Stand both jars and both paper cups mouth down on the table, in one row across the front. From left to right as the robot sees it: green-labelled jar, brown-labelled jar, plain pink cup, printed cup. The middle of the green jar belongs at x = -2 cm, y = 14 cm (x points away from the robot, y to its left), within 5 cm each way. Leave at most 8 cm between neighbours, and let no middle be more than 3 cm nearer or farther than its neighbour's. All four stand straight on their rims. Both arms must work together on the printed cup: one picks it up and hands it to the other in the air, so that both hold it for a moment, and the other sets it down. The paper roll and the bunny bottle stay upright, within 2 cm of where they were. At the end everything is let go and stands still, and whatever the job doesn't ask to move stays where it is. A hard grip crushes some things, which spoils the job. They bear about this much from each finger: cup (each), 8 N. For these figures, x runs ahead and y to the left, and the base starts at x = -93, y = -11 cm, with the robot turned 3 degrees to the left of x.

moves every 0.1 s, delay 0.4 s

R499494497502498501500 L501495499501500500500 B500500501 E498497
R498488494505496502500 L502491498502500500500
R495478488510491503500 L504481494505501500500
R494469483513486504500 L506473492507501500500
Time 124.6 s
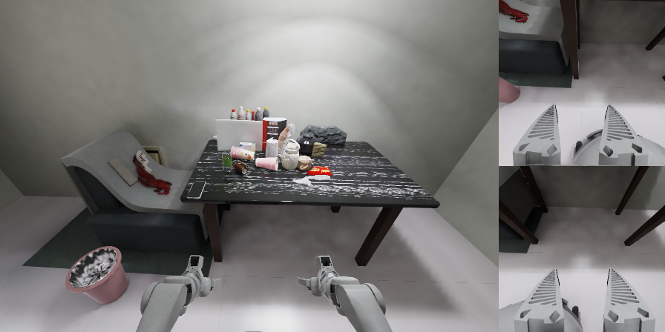C533 R568712349505586550600496497119e551608228 L450713348503586551600498498119e435608228 E500533

R493460476515482504500 L507464488510501500500
R491453473517479504500 L507457486512502500500
R488449471516477504467 L508454484512502500465
R487446470514476504467 L508453483512502499465
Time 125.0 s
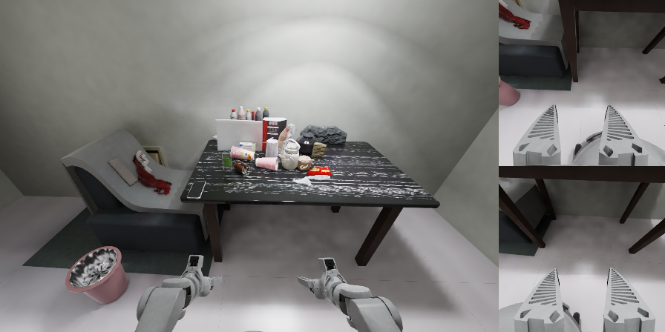C533 R565704348497580560600499506119e556606218 L451707348503583555600498497119e435607223 E500533

R485444472511476504486 L509452483513502499484
R485444473508476503500 L510452483513502500500
R484443474504476503500 L510452483512502500500
R484443474502477503500 L508452484512502500500
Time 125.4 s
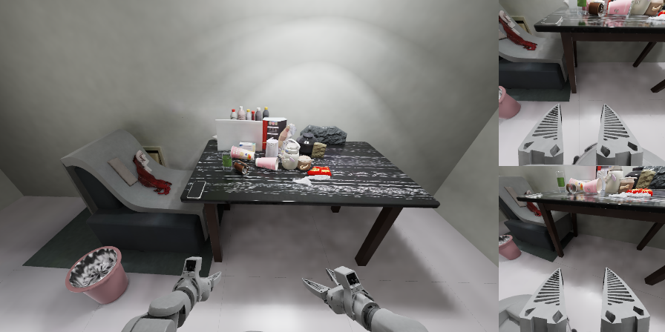C533 R561683339471563572593501536092e572598199 L455688344506573569600498494090e434602206 E500533

R483443475499478504500 L508451485513502500500
R483444476496479505500 L509451484513502500500
R484446477493480505500 L508456485511502500500
R485447478491481506500 L507460487510501500500
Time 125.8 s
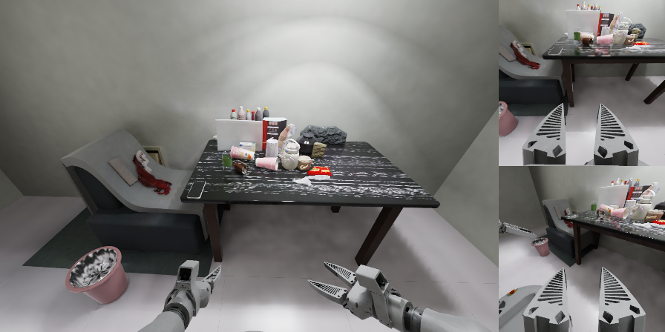C533 R555659329444553564576501565084e587590194 L459667339509558581600498491082e433592190 E500533

R486454483491485505500 L506467489509501500500
R489462488491488504500e534481529 L505473491507501499500
R491474492494492503500e528480522 L503482494504501500500
R495488495496495501500 L502488496503500500500
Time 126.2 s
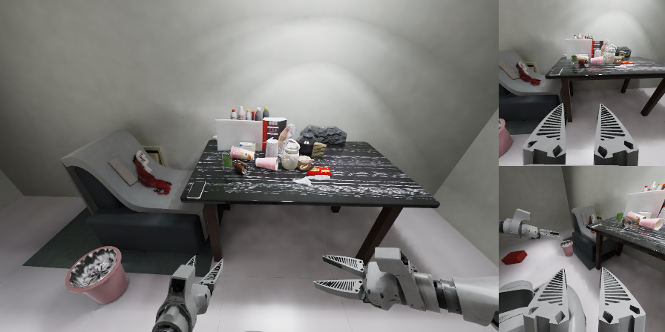C533 R548636319424551541554512583084e602584199 L463647335511543590599499488082e431582178 E500533

R497496496497498501500 L501493498
L500498498
hold
hold
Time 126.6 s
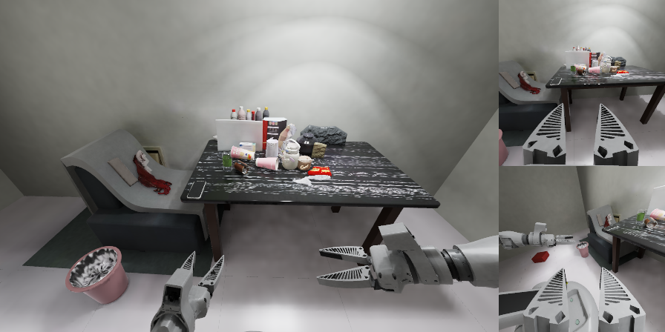C533 R544622315416549524540524589084e613578209 L465637332513535593599499487082e430576174 E500533

hold
B505501500
B510501499
B515502499
B519503499
B520504500
B521504499
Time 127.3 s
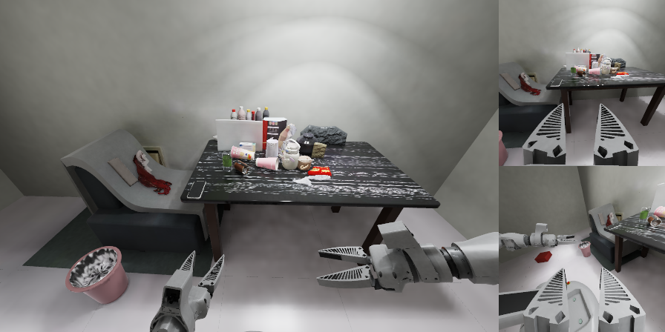C533 R543621314416549522539526589084e614577211 L465636331512534593599499487082e430576174 E500533

B521504499
B521504499
B521504499
B521504499
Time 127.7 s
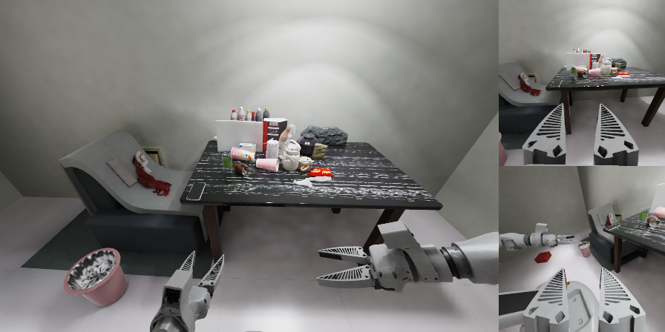C532 R546620318416549523539526588084e616577213 L468635336513534593599499486082e432575178 E500533

B521504499
B521504499
B521505499
B520505499
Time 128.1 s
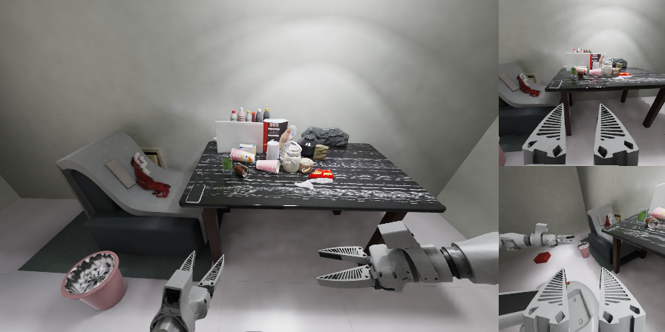C534 R547623317416549522539526589084e617580213 L469638334512534593599500487082e433578176 E500533

B520505499
B520504499
B521504499
B521504499
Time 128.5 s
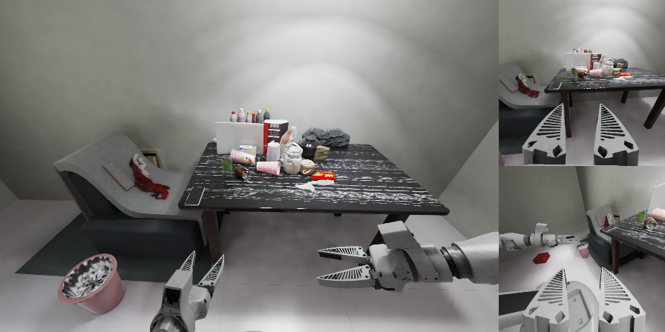C532 R546621318416549522538526589084e617578215 L468636335512534593599500487082e433576177 E500533

B521504499
B521504499
B521504499
B521504499
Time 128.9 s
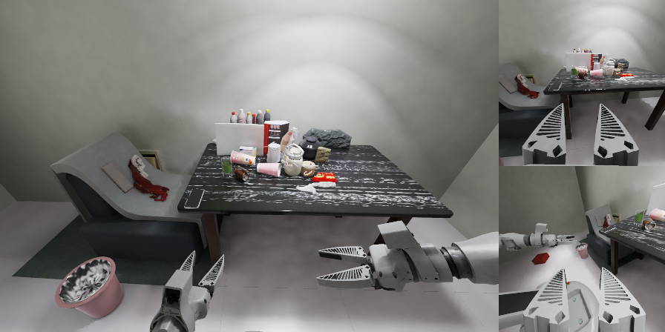C533 R546618322416549522538526589084e617574219 L468633339512534593599500488082e434572181 E500533

B521505499
B521505499
B521505499
B521504499
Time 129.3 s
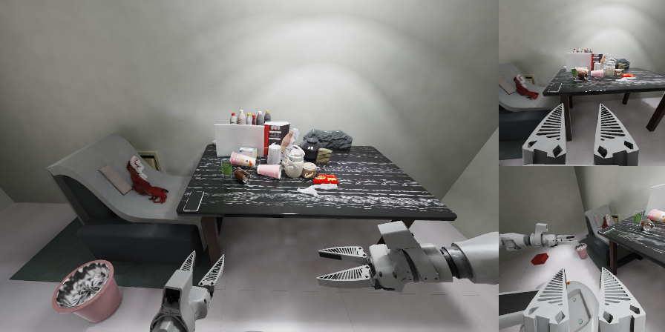C533 R545622319416549522538526589084e615578216 L467637337512534593599500487082e432577179 E500533

B521504498
B521504498
B521504499
B521504499
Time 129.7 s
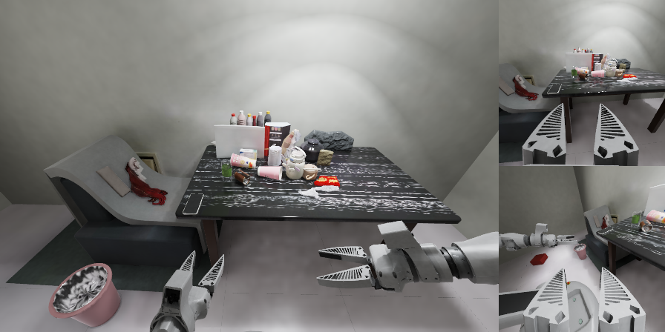C533 R547621317416549522539526588084e617578213 L469636334512534593599500487082e433576176 E500533

B520504499
B520504499
B520505499
B521505499
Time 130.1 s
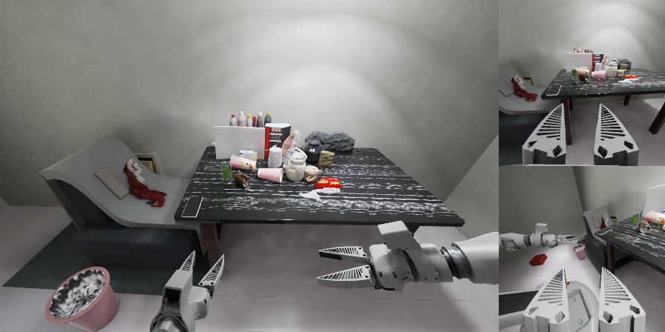C533 R547624319415549521538526589084e618580215 L468639335511534593599500488082e435579177 E500533

B521505499
B521504499
B521504499
B521504499
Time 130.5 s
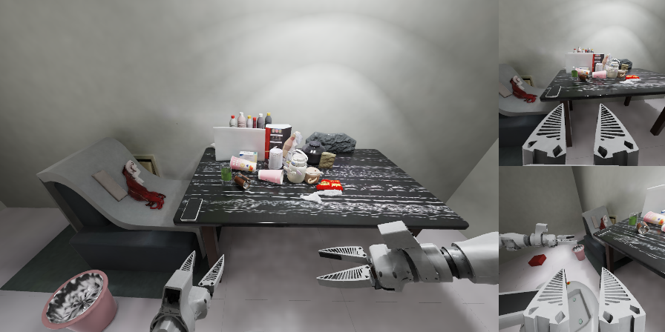C533 R548622321415549520536526590084e622579219 L470637336510534594599500490082e439577177 E500533

B521504499
B521504499
B521504499
B521504499
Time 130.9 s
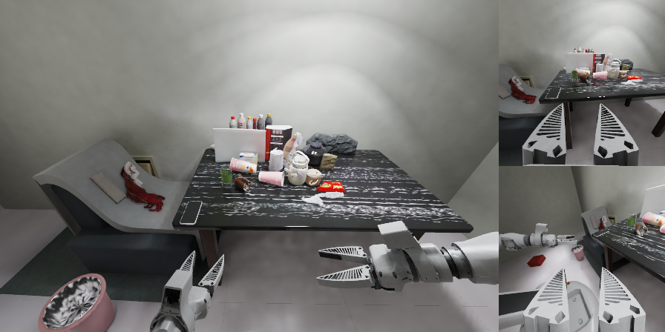C533 R546624320416549522538526589084e617580216 L468639337512534593599500488082e434578178 E500533

B521505499
B521505499
B521505499
B520504499
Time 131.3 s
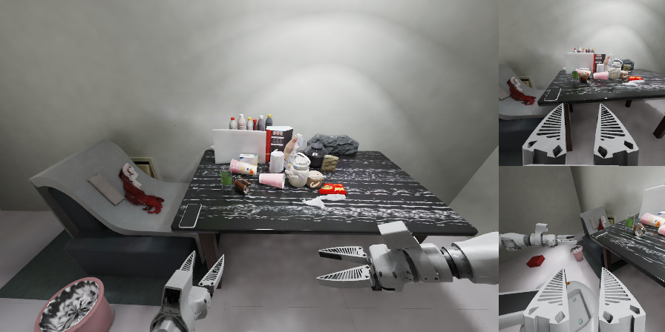C533 R547623315416549523539526588084e617580211 L469638332513534593599500487082e433578174 E500533

B520504499
B520504499
B521504499
B521504499
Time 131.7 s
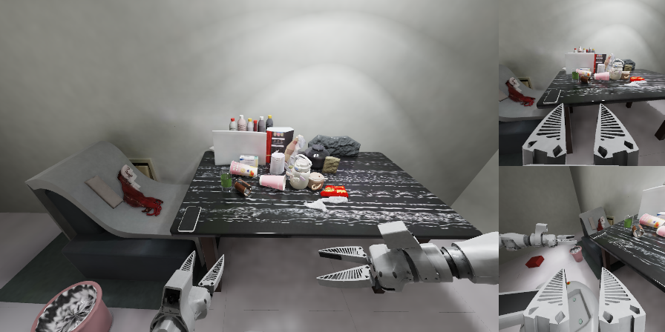C533 R548622317416549522539526589084e619578214 L470637335512534593599500487082e435577177 E500533

B521504499
B521504499
B521505499
B521505498
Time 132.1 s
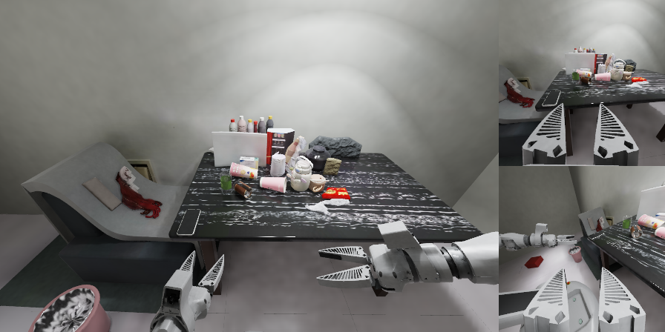C533 R542622313416549522538526589084e613579210 L464637330512534593599500487082e429577172 E500533

B521505499
B521504499
B521504499
B521504499
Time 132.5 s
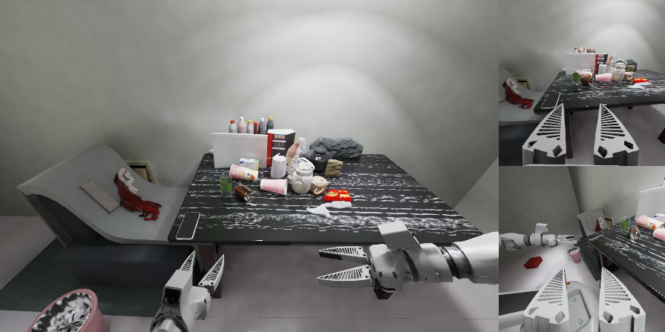C533 R552624317416549522539526589084e623580214 L474639335512534593599500487082e439579177 E500533

B521504499
B521504499
B520504499
B520504499
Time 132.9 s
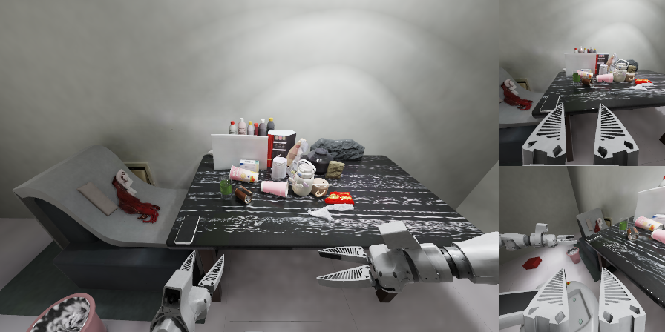C533 R546620316416549523539526588084e616576212 L468635334513534593599500486082e432575176 E500533

B520505499
B521505499
B521505499
B521504499
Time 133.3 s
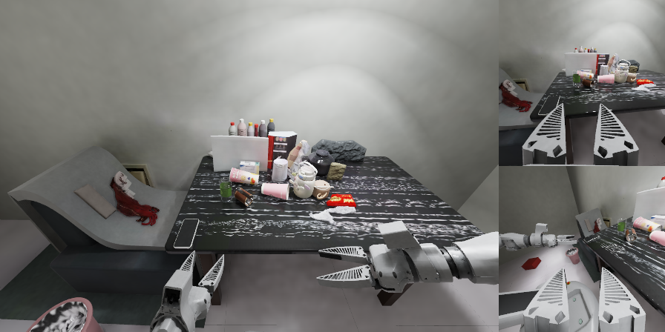C533 R546618315416549522538526589084e617574211 L468633332512534593599500487082e433573174 E500533

B521504499
B521504499
B521504498
B521504499
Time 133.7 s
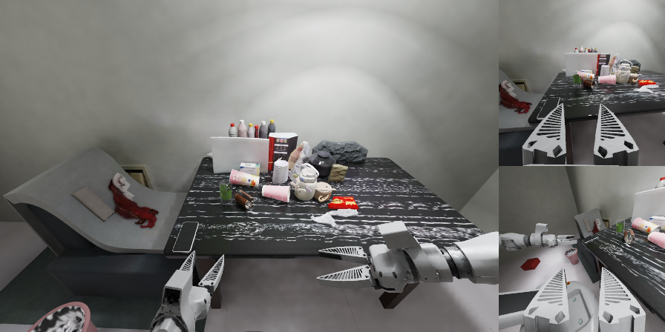C533 R549621317415549522538526589084e621577214 L471636333512534593599500488082e437576175 E500533

B521504499
B521504499
B521505499
B520505499
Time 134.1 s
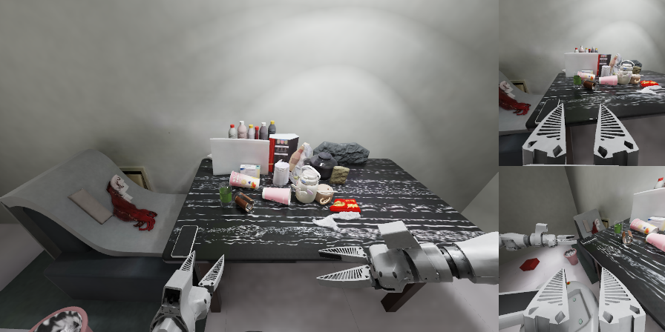C533 R549622312416549523539526588084e619578208 L471637329513534593599500487082e435576171 E500533

B520505499
B520504499
B521504499
B521504499
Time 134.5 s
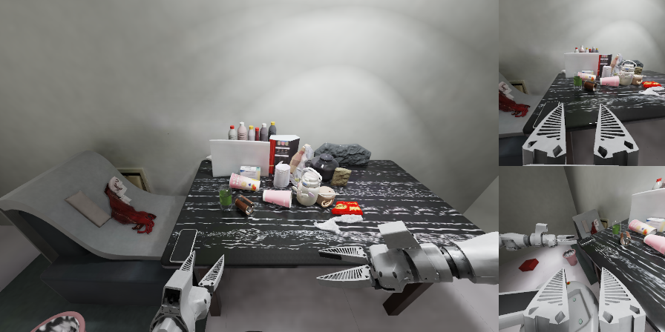C533 R546624315416549523539526588084e616580211 L468639332513534593599500487082e432578175 E500533

B521504499
B521504498
B521504499
B521505499
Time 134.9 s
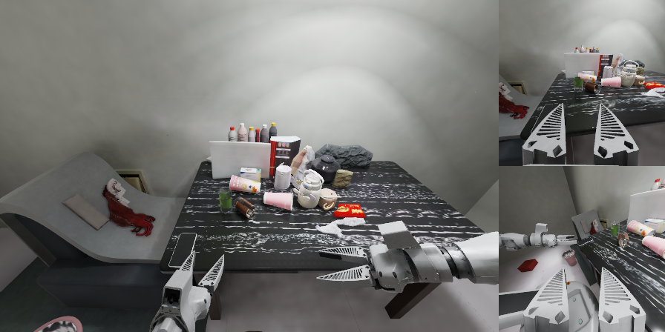C533 R549622316416549522539526589084e620578212 L471637333512534593599500487082e436577175 E500533

B521505499
B521505499
B521504499
B521504499
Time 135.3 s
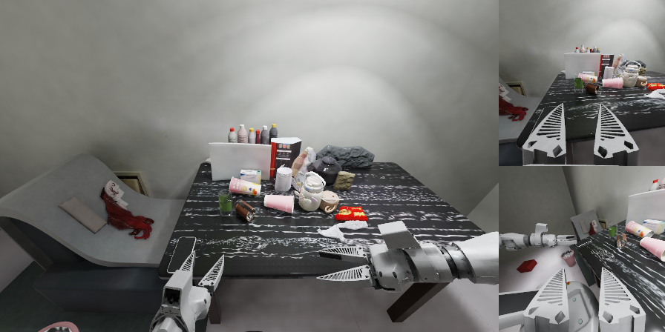C532 R547620319416549522539526589084e617577215 L469635336512534593599500487082e433575178 E500533

B521504499
B521504499
B520504499
B520504499
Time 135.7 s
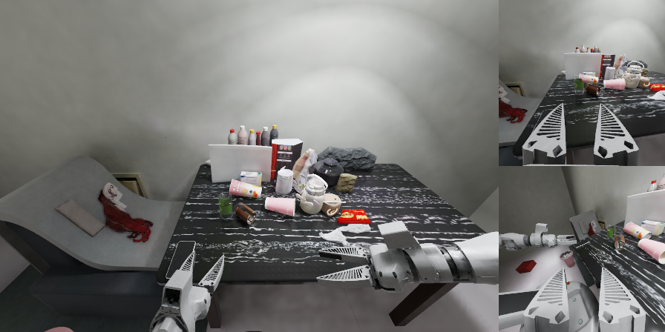C532 R547621317416549522538526589084e618578214 L469636334512534593599500487082e434576176 E500533

B520505499
B521505499
B521505499
B521504499
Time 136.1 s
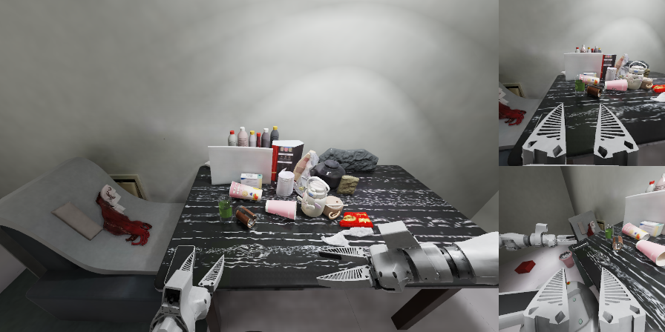C533 R544624314416549522538526589084e615580211 L465639331512534593599500487082e431579173 E500533

B521504499
B521504499
B521504499
B521504499
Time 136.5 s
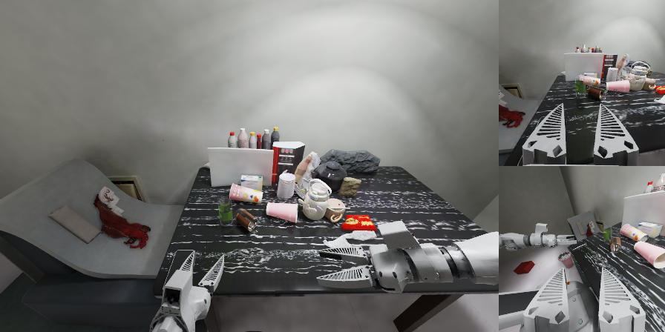C532 R549620318416549522538526589084e620576215 L471635335512534593599500488082e437574177 E500533

B521504499
B521505499
B521505499
B521505499
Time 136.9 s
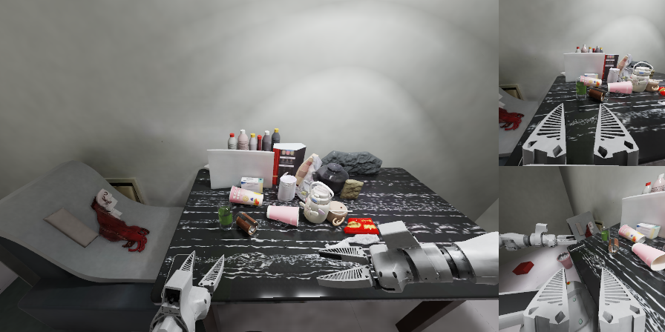C533 R548621317415549522538526589084e620578214 L470636333512534593599500488082e436576175 E500533

B521504499
B520504499
B520504498
B520504499
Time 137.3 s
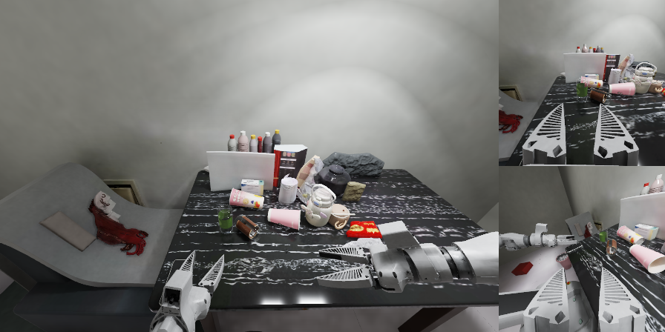C533 R546627313416549522539526589084e617583209 L468642330512534593599500487082e433581172 E500533

B516504499
B511503499
B507502499
hold
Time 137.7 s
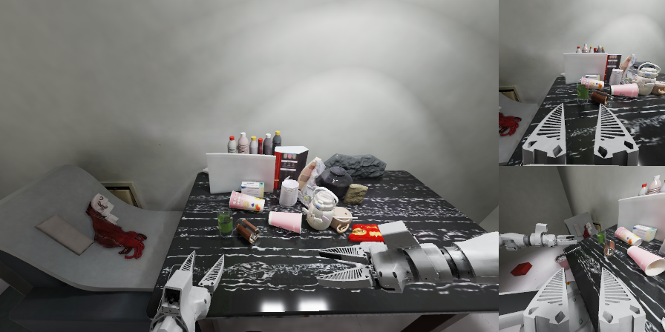C533 R549623315415549522538526589084e621579212 L471638332511534593599500488082e437578173 E500533

hold
hold
hold
hold
